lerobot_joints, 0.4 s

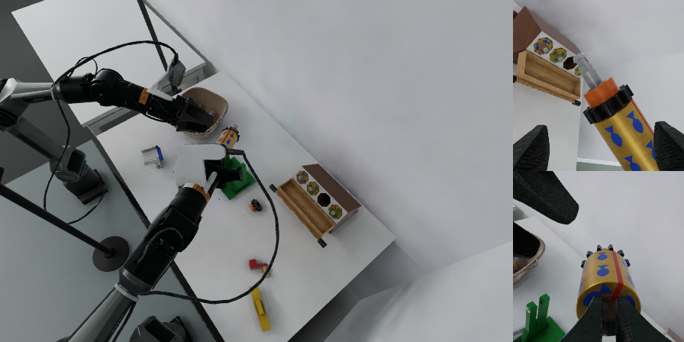R joints 21 70 -68 35 28 -53, 330 -102 371, 74 59 -33, 67 -71 23, 12. L joints -37 83 -85 -16 30 -56, 350 -5 367, 63 -64 -44, 9 -50 86, 66. Camera 187 -437 902, 30 41 -86, 80 -60 -1
{"right_j1.pos": 20.8, "right_j2.pos": 70.0, "right_j3.pos": -67.6, "right_j4.pos": 34.8, "right_j5.pos": 27.7, "right_j6.pos": -52.5, "right_grip.pos": 13, "left_j1.pos": -37.1, "left_j2.pos": 83.5, "left_j3.pos": -85.3, "left_j4.pos": -16.3, "left_j5.pos": 30.2, "left_j6.pos": -56.4, "left_grip.pos": 70}

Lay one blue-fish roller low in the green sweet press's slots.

{"right_j1.pos": 20.8, "right_j2.pos": 70.0, "right_j3.pos": -67.6, "right_j4.pos": 34.6, "right_j5.pos": 27.7, "right_j6.pos": -52.1, "right_grip.pos": 0, "left_j1.pos": -32.9, "left_j2.pos": 89.1, "left_j3.pos": -96.2, "left_j4.pos": -33.7, "left_j5.pos": 44.6, "left_j6.pos": -70.5, "left_grip.pos": 70}
